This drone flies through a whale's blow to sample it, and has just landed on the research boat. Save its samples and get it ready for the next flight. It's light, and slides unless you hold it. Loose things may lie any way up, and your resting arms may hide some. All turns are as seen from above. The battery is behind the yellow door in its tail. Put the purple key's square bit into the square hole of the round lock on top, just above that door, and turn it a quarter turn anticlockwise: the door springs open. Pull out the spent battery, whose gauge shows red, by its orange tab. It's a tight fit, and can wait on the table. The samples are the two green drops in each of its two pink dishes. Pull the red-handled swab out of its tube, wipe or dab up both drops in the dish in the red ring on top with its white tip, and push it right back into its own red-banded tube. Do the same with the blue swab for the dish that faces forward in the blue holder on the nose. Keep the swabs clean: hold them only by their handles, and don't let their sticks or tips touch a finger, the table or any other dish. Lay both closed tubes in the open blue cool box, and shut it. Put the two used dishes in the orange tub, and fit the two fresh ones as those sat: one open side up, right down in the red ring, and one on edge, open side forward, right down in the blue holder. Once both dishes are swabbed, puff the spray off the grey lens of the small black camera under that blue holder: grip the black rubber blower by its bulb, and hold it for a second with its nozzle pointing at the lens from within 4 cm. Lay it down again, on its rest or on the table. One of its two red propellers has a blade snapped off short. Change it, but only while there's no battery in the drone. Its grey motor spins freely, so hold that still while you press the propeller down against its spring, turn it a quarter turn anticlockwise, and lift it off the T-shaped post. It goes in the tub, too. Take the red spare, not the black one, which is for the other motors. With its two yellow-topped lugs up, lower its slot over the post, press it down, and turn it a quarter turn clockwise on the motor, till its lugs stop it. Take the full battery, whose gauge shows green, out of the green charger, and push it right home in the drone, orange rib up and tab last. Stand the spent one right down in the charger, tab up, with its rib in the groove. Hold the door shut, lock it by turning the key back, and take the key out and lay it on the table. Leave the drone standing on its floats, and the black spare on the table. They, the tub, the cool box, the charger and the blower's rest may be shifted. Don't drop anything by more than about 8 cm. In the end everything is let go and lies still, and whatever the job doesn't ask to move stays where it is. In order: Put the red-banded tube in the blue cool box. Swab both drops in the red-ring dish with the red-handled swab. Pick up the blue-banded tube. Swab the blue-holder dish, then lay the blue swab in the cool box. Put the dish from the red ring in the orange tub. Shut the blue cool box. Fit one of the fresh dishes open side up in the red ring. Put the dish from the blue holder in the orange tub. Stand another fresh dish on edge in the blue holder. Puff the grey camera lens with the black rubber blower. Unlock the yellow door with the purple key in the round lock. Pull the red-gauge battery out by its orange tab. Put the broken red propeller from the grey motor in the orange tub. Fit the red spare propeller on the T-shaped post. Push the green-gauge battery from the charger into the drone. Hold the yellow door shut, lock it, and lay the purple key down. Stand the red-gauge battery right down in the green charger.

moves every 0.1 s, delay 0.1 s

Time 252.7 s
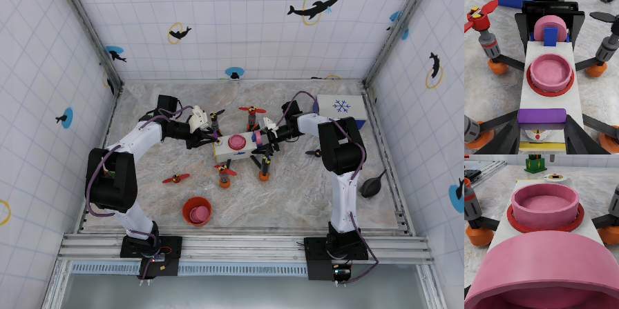C560 R517717385406529483482501598074 L485698381584552517520499402033

hold
hold
hold
hold
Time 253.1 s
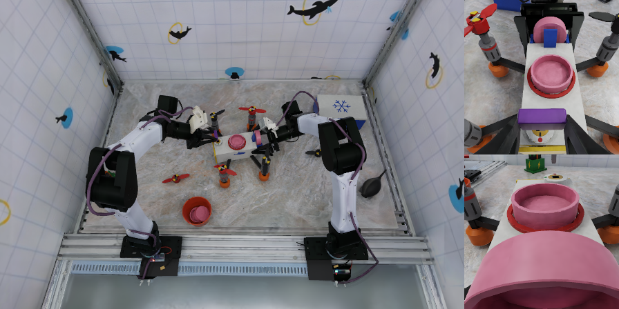C560 R517717385406529483482501598074 L486698382584551516518501402033

L500503501
L502505502
L503507502
L504509502
L503506501
